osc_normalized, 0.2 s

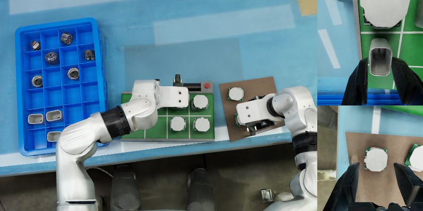R 288 -224 48, -8 33 -94, 97 22 -1, 48. L 323 26 70, 10 -8 -99, -99 -1 -10, 30. Camera 159 -10 859, 19 4 -98, 2 -100 -3

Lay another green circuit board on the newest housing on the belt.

[0.001, 0.010, -0.071, 0.000, 0.001, -0.001, -0.15, -0.003, 0.006, 0.046, 0.000, 0.000, 0.000, 0.00]
